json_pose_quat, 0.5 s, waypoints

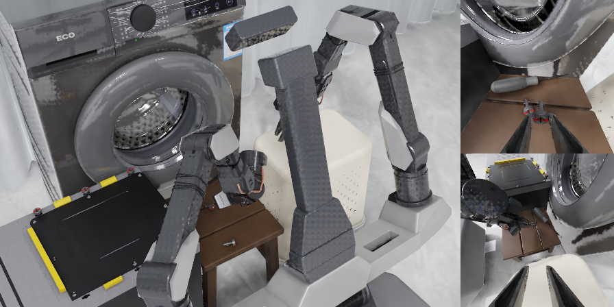R 313 -200 466, 14 44 -88, 95 -31 0, 19. L 323 -18 312, 66 3 -75, 3 -100 -1, 17. Camera -581 575 1467, 61 -42 -67, -56 -83 0
{"right": {"position": [0.313, -0.200, 0.466], "rotation": [0.142, -0.786, -0.569, -0.195], "gripper": 0.019}, "left": {"position": [0.323, -0.018, 0.312], "rotation": [0.012, -0.935, -0.013, -0.355], "gripper": 0.017}}

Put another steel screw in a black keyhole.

{"left": {"position": [0.262, 0.076, 0.406], "rotation": [0.002, -0.998, -0.009, -0.069], "gripper": 0.000}}
